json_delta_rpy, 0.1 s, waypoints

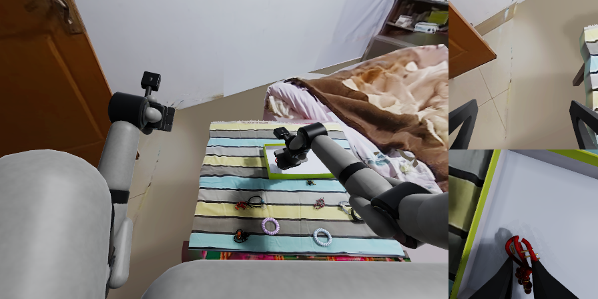R 596 -156 26, 35 14 -93, 35 -94 -1, 17. L 596 274 244, 75 12 -65, -2 -98 -21, 89. Base. Camera 66 59 659, 69 0 -72, 1 -100 1

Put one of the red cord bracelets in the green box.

{"right": {"position": {"x": -0.3, "y": -0.2, "z": -2.5}, "grip": 0.39}, "left": {"position": {"x": -0.2, "y": -0.8, "z": -1.0}, "rotation": {"roll": -0.3, "pitch": -0.1, "yaw": -0.3}}, "base": {"forward": -0.3, "left": -0.7, "turn_left": 0.0}}
